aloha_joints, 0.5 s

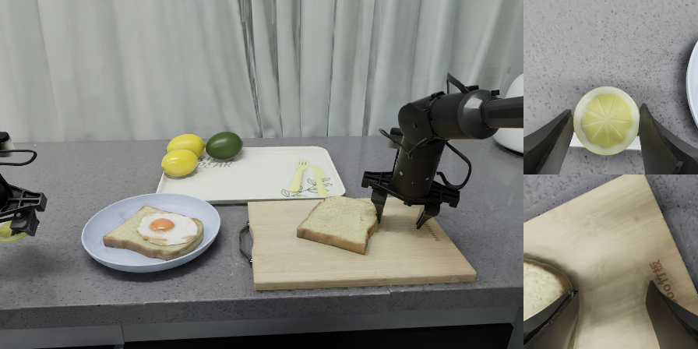R joints 14 91 -67 -11 51 46, 361 -231 36, 35 -7 -94, -41 -91 -8, 55. L joints 23 79 -58 -21 43 34, 332 378 67, 53 1 -85, -2 -100 -3, 57. Camera -273 59 426, 90 -8 -43, -9 -100 0
[0.410, 1.384, -1.015, -0.368, 0.759, 0.601, 0.57, 0.244, 1.594, -1.177, -0.197, 0.883, 0.802, 0.56]

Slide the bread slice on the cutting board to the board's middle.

[0.419, 1.415, -1.025, -0.410, 0.744, 0.621, 0.56, 0.243, 1.576, -1.168, -0.212, 0.899, 0.807, 0.54]
